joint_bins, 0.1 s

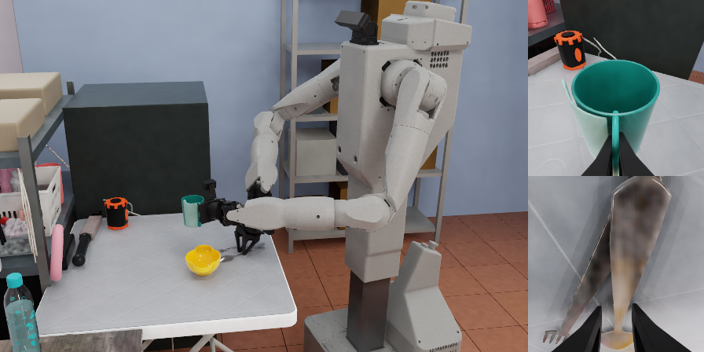R joints -50 -32 90 91 72 26 54, 533 -11 15, 33 10 -94, -25 97 1, 24. L joints 26 16 -31 -73 13 9 51, 668 -57 177, 28 -92 -27, -96 -29 -1, 5. Camera 1050 1641 931, -32 -88 -34, -94 34 0

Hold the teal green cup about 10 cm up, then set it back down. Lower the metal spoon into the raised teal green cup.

130 128 126 128 130 129 128 68 128 128 128 128 128 128 128 0
